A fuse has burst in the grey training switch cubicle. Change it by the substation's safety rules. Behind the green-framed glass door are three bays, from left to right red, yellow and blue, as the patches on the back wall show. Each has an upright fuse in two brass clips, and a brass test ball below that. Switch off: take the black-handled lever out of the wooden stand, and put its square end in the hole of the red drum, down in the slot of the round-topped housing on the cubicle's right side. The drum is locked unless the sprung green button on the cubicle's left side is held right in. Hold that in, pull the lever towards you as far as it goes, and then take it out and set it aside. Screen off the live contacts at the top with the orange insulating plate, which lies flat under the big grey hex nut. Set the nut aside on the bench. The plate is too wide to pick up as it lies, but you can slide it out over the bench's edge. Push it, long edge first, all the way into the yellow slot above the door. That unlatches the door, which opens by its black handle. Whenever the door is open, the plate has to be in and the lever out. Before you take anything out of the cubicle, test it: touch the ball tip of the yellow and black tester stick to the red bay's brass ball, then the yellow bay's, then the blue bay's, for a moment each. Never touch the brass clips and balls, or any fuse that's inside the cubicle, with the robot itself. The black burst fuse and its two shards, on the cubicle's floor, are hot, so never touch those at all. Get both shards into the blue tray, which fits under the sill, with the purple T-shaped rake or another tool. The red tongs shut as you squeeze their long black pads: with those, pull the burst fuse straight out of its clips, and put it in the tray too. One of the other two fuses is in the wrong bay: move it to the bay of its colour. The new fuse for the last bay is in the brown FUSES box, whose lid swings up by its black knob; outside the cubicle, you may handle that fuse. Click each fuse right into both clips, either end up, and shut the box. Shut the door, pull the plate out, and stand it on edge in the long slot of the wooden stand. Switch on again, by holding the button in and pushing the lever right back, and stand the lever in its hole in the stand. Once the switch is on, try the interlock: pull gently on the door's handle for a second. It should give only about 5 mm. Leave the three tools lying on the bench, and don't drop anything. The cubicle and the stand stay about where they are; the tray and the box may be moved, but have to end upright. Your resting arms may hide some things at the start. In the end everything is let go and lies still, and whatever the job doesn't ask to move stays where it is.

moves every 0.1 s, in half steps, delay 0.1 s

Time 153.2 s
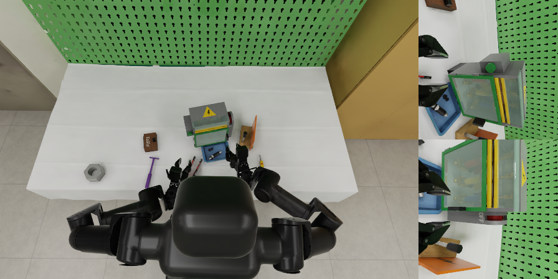C565 R532772369482542589598499521039e610742267 L473776350520534592598500478039e385736265

hold
hold
hold
hold
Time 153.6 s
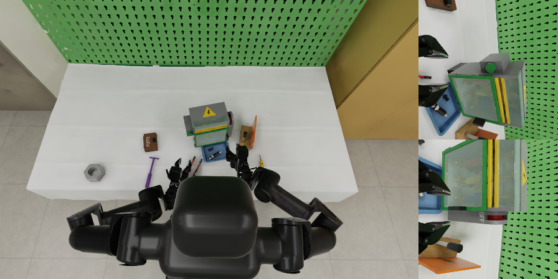C565 R532773369482543589598499520039e610742267 L473776350520534592598500478039e385736265

hold
hold
hold
hold
